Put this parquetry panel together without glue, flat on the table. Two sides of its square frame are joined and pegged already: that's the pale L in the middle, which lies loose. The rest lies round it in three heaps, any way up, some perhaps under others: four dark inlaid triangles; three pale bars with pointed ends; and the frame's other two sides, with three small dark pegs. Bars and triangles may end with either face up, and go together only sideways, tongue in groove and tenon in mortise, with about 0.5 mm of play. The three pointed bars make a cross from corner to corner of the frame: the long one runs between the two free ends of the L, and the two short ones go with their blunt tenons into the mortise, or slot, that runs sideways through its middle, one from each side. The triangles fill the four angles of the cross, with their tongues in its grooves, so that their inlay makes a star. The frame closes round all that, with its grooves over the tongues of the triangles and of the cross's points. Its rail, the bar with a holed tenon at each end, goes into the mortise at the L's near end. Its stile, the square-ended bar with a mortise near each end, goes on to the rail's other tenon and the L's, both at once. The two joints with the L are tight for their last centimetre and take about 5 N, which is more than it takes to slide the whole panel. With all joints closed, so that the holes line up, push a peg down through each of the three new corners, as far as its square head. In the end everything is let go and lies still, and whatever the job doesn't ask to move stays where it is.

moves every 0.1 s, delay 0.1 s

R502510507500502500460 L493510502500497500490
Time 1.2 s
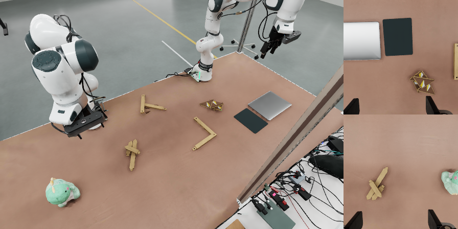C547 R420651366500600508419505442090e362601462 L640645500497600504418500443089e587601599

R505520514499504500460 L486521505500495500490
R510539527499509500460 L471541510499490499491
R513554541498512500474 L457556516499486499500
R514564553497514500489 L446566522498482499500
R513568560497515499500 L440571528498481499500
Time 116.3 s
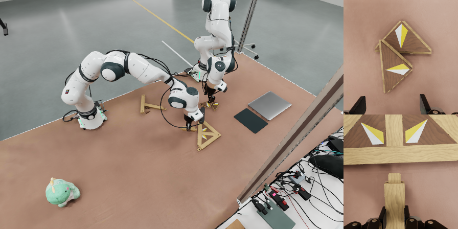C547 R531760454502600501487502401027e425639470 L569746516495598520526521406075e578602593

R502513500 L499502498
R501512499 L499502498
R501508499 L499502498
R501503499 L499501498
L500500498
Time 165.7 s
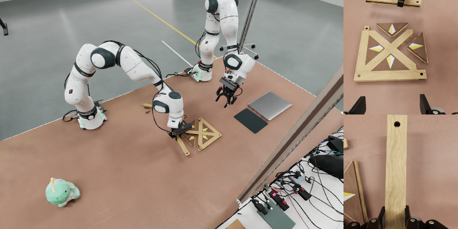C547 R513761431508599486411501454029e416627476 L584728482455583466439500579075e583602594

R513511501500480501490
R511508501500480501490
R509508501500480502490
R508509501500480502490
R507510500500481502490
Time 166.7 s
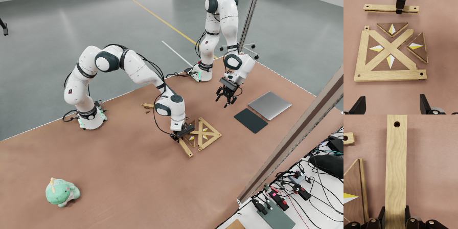C547 R516764431509599488417501445029e420631476 L585728482455583466439500579075e583602594

R500497501499492501490
R498498501500494501490
R497498501500496501490
R497498501
R497498501
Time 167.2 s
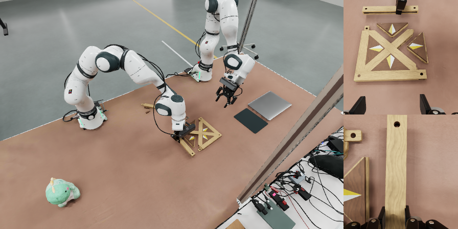C547 R516764431510599488421500439029e420632476 L585728482455583466439500579075e583602594

R497498501
R497498501
R497498501
R497498501
R497498501
R498498501
R498499500
R498499500
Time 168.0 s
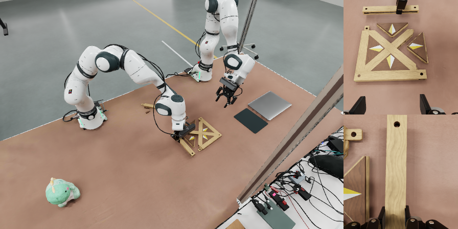C547 R516763431509599488421500438029e420631476 L585728482455583466439500579075e583602594

hold
hold
hold
hold
hold
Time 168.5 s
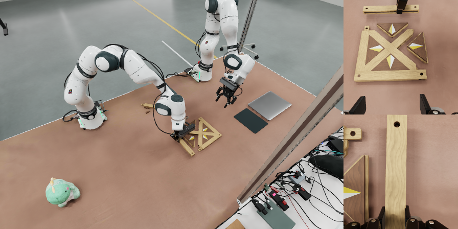C547 R516763432509599488421500439029e420631476 L584728482455583466439500579075e583602594

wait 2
R501504500499498499490
R502507500498496499490
R502510500498496499490
R503512499499497499490
R503514499499498499490
R505514499
R506516499
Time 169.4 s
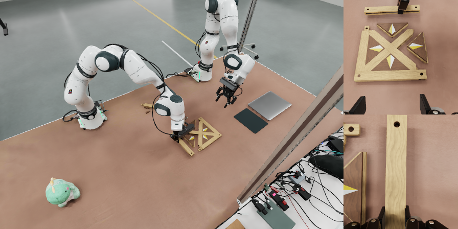C547 R514765432509599488423499437029e420631476 L584728482455583466439500579075e583602594

R506517499
R506516499
R507514498
R507511498
R507509498
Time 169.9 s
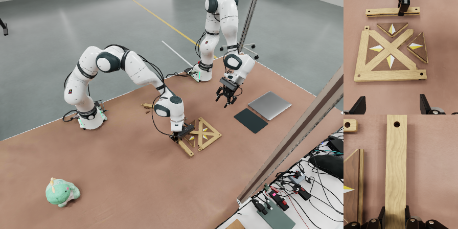C547 R514767432509599487423499437029e421632476 L584728482455583466439500579075e583602594

R508508498
R508508498
R507508498
R506506498
R505503499
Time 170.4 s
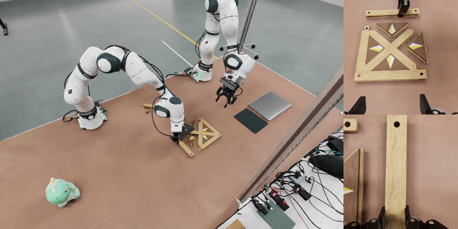C547 R515769432510599487423500436029e421633476 L584728482455583466439500579075e583602594

R505501499
R503499500
hold
hold
R498499501
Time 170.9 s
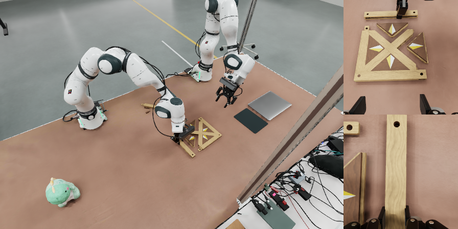C547 R516770431510599487423500436029e422634475 L584728482455583466439500579075e583602594

R498500501
R498500501
R498500501
R498500501
R498500501
R498499501
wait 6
R499498500500500500518 L488502501501503498484
R499498500500500500518 L476504501502506497484
R499497500500500500518 L452507501504511494485
R499496500500500500512 L434510501506515491500
R499487500 L420512500506518489500
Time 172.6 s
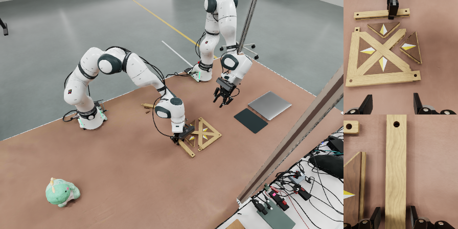C547 R516769431510599487423500436046e422634475 L575729483457587474448499585060e582602593

R499479500 L413513498505519489500
R499463500 L411514496504520490500
R498449499 L412514495503520491500
R496438497499498500500 L412515495503520492500
R493432496498497501500 L411517494503521492500
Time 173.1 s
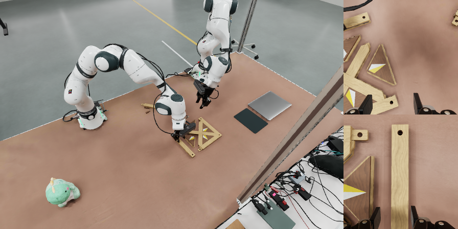C547 R518757432511599489423502436046e417629474 L542733485471595490472501596060e581604587

R482446486499482503500 L412518495503521492500
R471462477501469505500 L412519495504521492500
R462481466500458503500 L412520497504521491500
R458492460498452501500 L413520497504520489500
R459494461497449495500 L413521497503520488500
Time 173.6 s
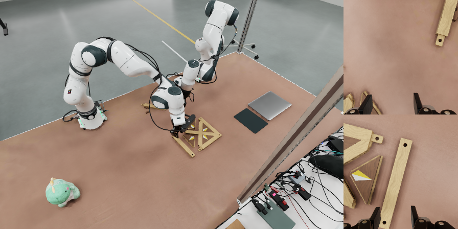C547 R510742424511599496453501412046e407619469 L509737485484599497500503600060e578612571

R462490465496449490500 L413521497502521488500
R467485473497454485500 L421522496501519489500
R474483482498466486500 L448519495502513492500
R476481485499470485500 L455520495501511493500
R482483489499476487500 L476517495501507495500
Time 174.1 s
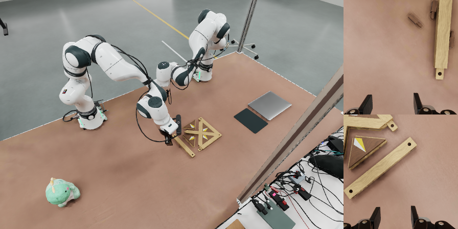C547 R499738413525597505508503400046e396612460 L482741486496600499522502598060e567622558

R483483487501476485500 L485520496501505496500
R485485487501480486500 L493518499502503497500
R482483484502477484500 L496522501502502497500
R484485487502480487500 L497519502502501498500
R483481486505479485500 L496515503
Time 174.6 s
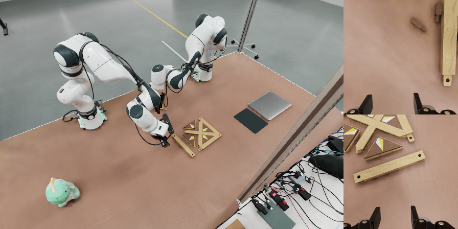C547 R493732408540590518539501408046e388609456 L479745484498600499525501597060e564627555

R482478485507477484500 L496512503
R486480486508479485500 L495509503
R490482485507484488500 L496509503
R496490488504491493500 L496509504
R501497493501496497500 L496509504
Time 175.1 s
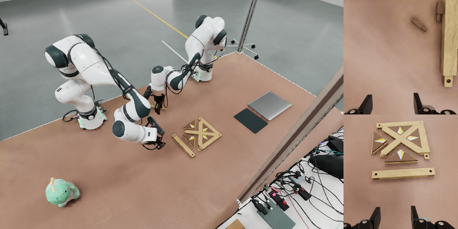C547 R487724404549579538561501421046e384608452 L479746484499600499525501597060e563628554

R504503496 L497506502
R505505497 L499503501
R504506496
R504506495 L502499499
R504506495 L502498499
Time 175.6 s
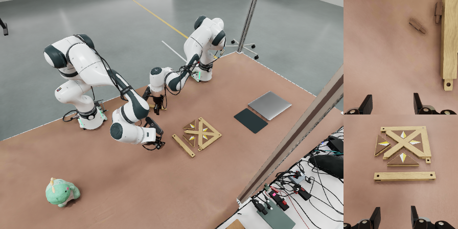C547 R487724404549578539562500422046e384608451 L478748485500600500526500597060e562629553

R503505495
R503504496
R502503497
R501501498
hold
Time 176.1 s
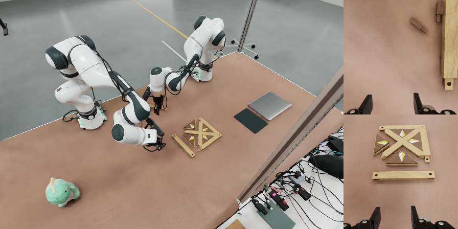C547 R488725403548579539562500422046e385609451 L478748485500600500525500597060e562629553

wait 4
R499499501
R499499501
R499499501
R499499501
R498499501
R498499501
R498499501
R498499501
R498499501
R498499501 L501501504500493500500
R498499501 L501502506500484500500
R498499501 L501502511500469500500
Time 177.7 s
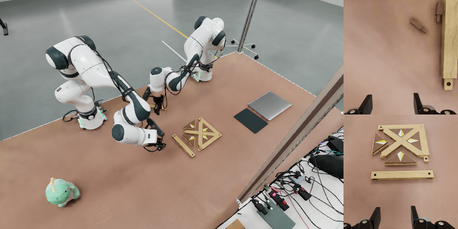C547 R488725403549579538562500421046e385609451 L478748485500600500521500598060e562628554

L500503515499457500500
L499503517499448500500
L498503519499444501500
L497502519499442501500
L497502519499441501500
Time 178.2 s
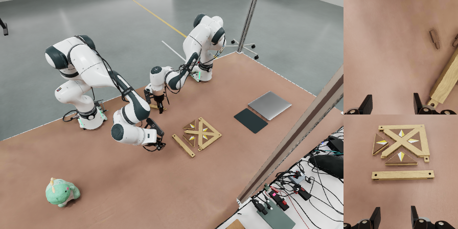C547 R488725403549579538562500421046e384609451 L479750491502600500461501592060e560626557

L498502519499441502500
L497502518499441502500
L498502518499441502500
L498501518500441502500
L497501518499441502500
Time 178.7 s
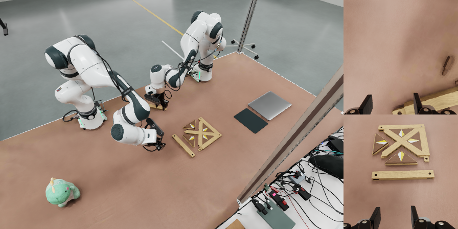C547 R487725403549579538561500421046e384609451 L479752498502600500408502540060e556622562

L497501518499441502500
L497501518499441502500
L497501518499441502500
L497501517499441502500
L496501517499441502500
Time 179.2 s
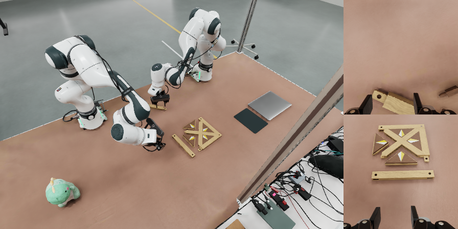C547 R487725403549579538561500421046e384609451 L480754505503600501406503467060e553619567

L496501517499441502500
L496501517499441502500
L496500516498445502500
L496499514498450502500
L496498511499461503500
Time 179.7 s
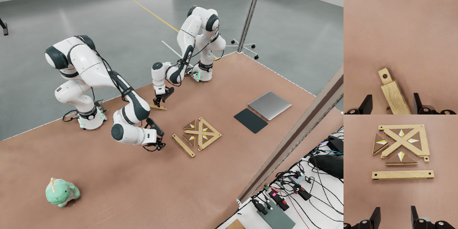C547 R488725403549579538562500421046e384609451 L480756511503600501450502413060e551617571

L496497508499470503500
L496497503499481503500
L496497500499488502500
L495497499499493502500
L494497499500495503500
